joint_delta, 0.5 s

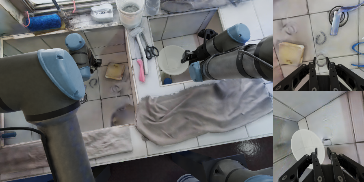R joints -88 -135 -119 -10 112 18, 535 -322 168, 11 36 -93, -25 -89 -38, 39. L joints -89 -153 -92 -24 89 -169, 646 176 49, -1 0 -100, 18 98 0, 39. Camera 226 2 1048, 23 -5 -97, -19 -98 0

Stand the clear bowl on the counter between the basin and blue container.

R501501502496500497462 L500500500500500500461
